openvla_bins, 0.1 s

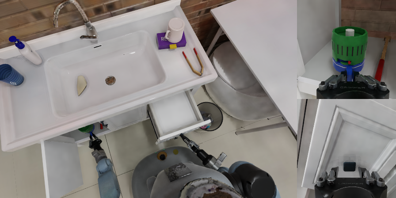R 196 215 970, -68 -63 36, 34 17 93, 50. L -432 263 1261, -51 -58 64, 82 -54 17, 14. Camera 1339, 0 -30 -95

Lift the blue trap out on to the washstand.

128 128 128 128 128 128 124 129 131 123 129 128 130 0
